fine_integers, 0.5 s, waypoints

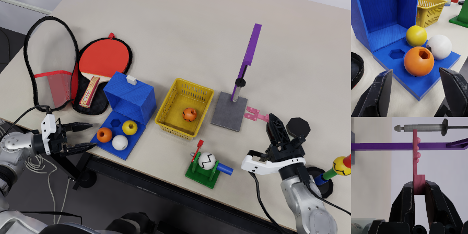R 415 -122 158, 80 60 0, 1 0 100, 12. L 249 269 36, 68 -70 -23, -71 -70 4, 52. Camera 74 -59 687, 43 21 -88, 44 -90 0
41533,-12243,15842,8334,16730,16690,1185,24925,26896,3607,19771,-7840,15430,5154

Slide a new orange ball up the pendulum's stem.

41512,-12227,15855,8333,16737,16688,0,26636,24432,2634,19700,-7861,15285,5243
